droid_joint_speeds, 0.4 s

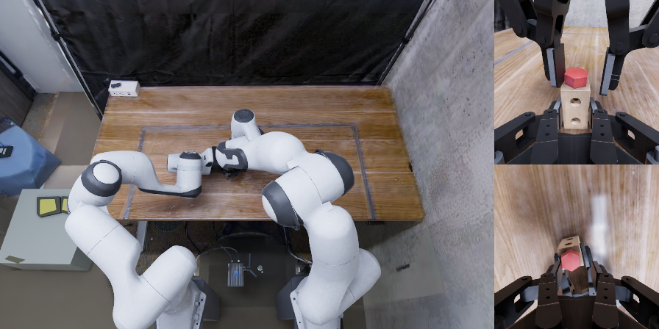R joints 34 26 -8 -118 8 145 72, 535 16 83, 0 3 -100, -99 12 0, 36. L joints 49 67 -54 -121 -50 152 100, 540 15 30, 13 -93 -33, -99 -14 1, 28. Camera -91 2 1246, 46 0 -89, -1 -100 0

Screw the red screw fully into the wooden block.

[-0.04, 0.00, 0.04, 0.00, -0.02, 0.00, 0.02, 0.57, 0.00, 0.00, 0.00, 0.00, 0.00, 0.00, 0.00, 1.00]
